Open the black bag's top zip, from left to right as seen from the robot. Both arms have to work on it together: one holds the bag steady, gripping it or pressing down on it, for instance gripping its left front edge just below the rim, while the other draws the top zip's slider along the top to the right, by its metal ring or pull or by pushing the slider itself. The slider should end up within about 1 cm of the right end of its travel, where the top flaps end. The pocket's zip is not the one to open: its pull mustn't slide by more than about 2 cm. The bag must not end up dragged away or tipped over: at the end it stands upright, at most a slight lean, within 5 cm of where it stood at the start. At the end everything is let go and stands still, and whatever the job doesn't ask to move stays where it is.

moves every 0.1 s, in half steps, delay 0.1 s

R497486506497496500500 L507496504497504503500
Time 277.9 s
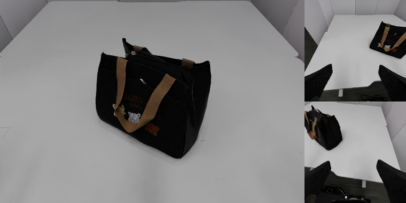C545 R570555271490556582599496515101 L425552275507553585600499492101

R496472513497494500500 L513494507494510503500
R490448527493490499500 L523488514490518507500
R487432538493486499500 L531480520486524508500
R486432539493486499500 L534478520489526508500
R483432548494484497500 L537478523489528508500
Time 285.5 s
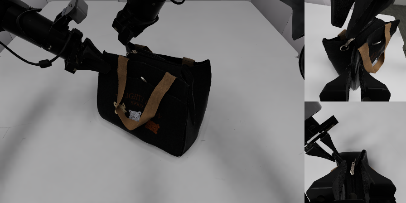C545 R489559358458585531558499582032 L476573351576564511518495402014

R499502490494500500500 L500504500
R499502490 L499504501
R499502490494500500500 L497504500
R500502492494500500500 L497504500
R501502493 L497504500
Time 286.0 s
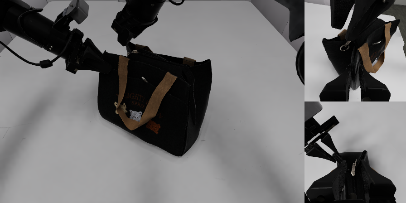C545 R488559358458586530558500582032 L477573351575565511518496402014

R500502494 L499504501
L499504501
L499504501
hold
hold
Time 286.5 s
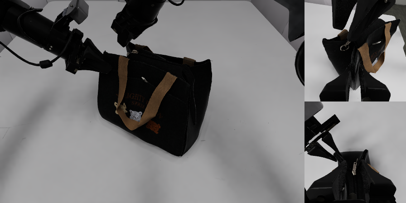C545 R488559357458586528557501582032 L477573351575565511518496402014

R503504500499504499487
R504508499499510499487
R509514497497516497489
R510516499499522496495
R506510506503520497500
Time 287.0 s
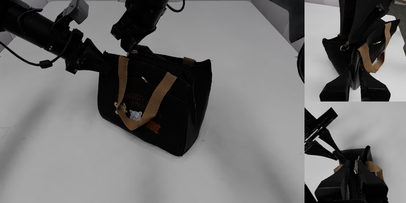C545 R489563356461588526562504578017 L477573351575565511518496402014

R503504509507514499500
R501498510508506500500
R500498511508502500500
R500500508507500501500
R500502508506500500500
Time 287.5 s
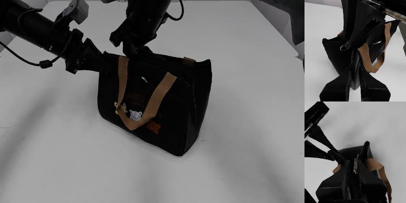C545 R490566356464589529568504574016 L477573351575565511518496402014

R499504507
R500506506
R500506506
R500506506
R500504506
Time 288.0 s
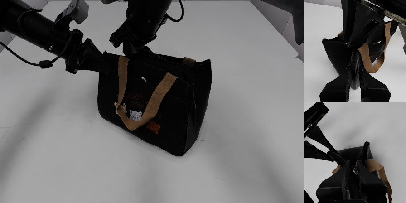C545 R489566356463588530568504573016 L477573351575565511518496402014

R500504506
R500504506
R500504506
R500504503
R501504501
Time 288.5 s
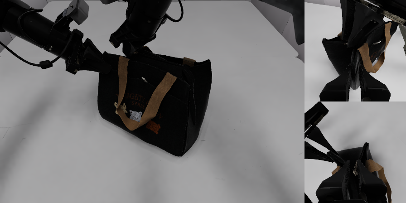C545 R489566356463588531568502573015 L477574351575565512518496402014

R501504501
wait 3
R501498501
R501496501
R503488503
R501482504
R503482503
R504480501
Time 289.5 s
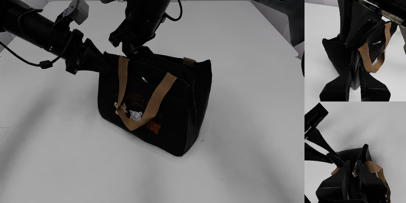C545 R489566357464588531568502574015 L477574351575565512518497402014

R506480500
R504482499
R504482499
R504482499
R504482499
R504482499
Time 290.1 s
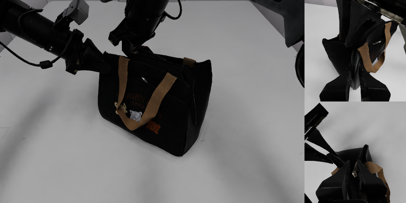C545 R489566357464588530567502574015 L477574351575565512518497402014

R501484499
R501488499
R500490500
R500492500
R500494500
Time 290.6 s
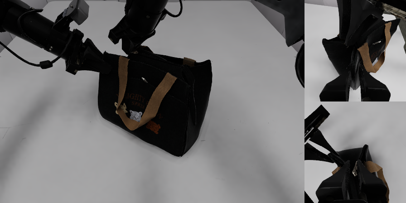C545 R489564357464588530567502574015 L477573351575565512518497402014

R500496500
hold
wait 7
R500502500500502500500
R500502500499504499506
R501504499499504499506
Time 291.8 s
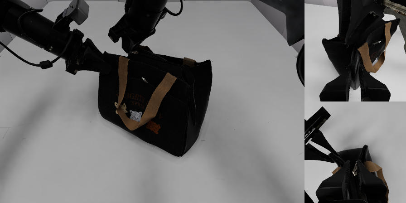C545 R489564357464588531568502574016 L477573351575565512517497402014

R503508500497506497500
R501516501497504494500
R500520500497504494500
R500528500494502494500
R496532499494502494500
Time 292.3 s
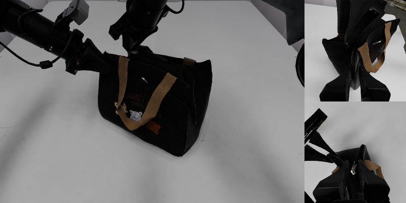C545 R490563358466588532570502571021 L477573351575565512517497402014

R494532497494500494500
R494528497496500496500
R494522497
R494518497
R494518497
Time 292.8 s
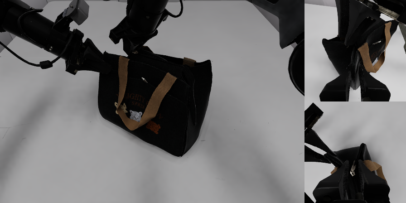C545 R490565358467589530571502571021 L477573351575565512517497402014

R494518497
R496518496
R497514497
R497508497
R499508499
R499506499
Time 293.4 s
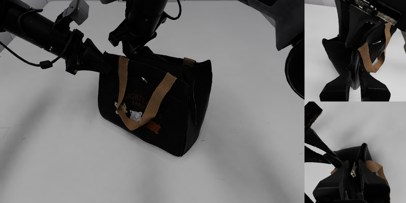C545 R490567358468590530570502571021 L477573351575565512517497402014

R499506499
R499506499
R499506499
R499506499
R499504499
R499504499
R499504499
R499504499
R499504499
R499504499
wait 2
R499494499
R499494499
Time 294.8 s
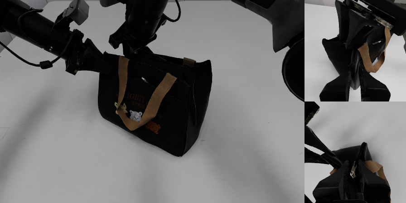C545 R490568358469590530571501571021 L477574351575565512517497402014

R500494497
R500494497
R500492497
R500492497
R500492497500500500491
R500492497500500500491
R499492496500500500482
R497492494501496499484
R496492493501492499487
R497492491503490497489 L499496501
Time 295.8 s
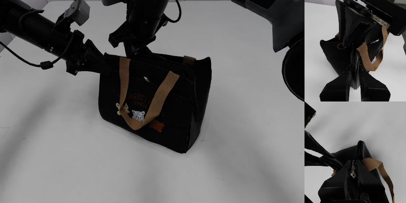C545 R490568358469590530574503567011 L477574351575565511518496402014

R497492494503490497490 L497496503
R497492494503492497490 L497496503
R496492496501494499490 L500496503
R496492496 L499496504
R497494494 L499496504
